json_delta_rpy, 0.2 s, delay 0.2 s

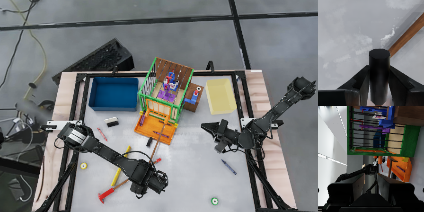R -11 -190 191, 43 89 -15, 1 -17 -98, 26. L -184 69 68, 13 -7 -99, 37 93 -1, 20. Camera -277 -1 1026, 40 1 -92, -1 -100 -1

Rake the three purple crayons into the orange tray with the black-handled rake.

{"right": {"grip": 0.33}, "left": {"position": {"x": -5.7, "y": 48.7, "z": 6.7}, "grip": 0.00}}
